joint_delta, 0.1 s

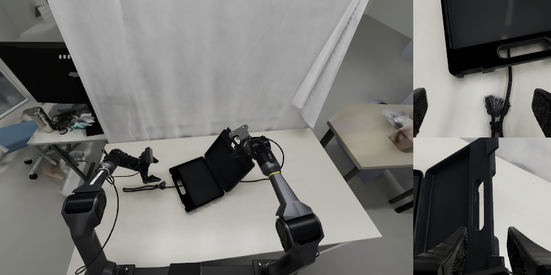R joints 13 97 -92 -8 53 -14, 452 -223 278, 61 2 -79, 39 -88 28, 38. L joints 4 117 -84 -46 63 104, 432 187 124, 18 -62 -76, -97 -22 -4, 99. Camera -62 -34 939, 65 -3 -76, -3 -100 1

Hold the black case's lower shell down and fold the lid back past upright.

done
